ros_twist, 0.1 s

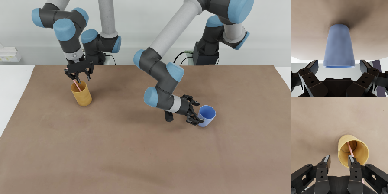R 438 -339 168, 0 0 -100, 45 -89 0, 37. L 590 232 106, -7 85 -53, -100 -8 0, 85. Camera 1052 -37 870, -58 1 -81, 0 100 1

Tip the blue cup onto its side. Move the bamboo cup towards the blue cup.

right_twist: {linear: {x: 0.000, y: 0.000, z: -0.058}, angular: {x: 0.00, y: 0.00, z: 0.00}}
right_gripper: {position: 0.036}
left_twist: {linear: {x: -0.005, y: 0.048, z: -0.035}, angular: {x: 0.00, y: 0.00, z: 0.00}}
left_gripper: {position: 0.085}
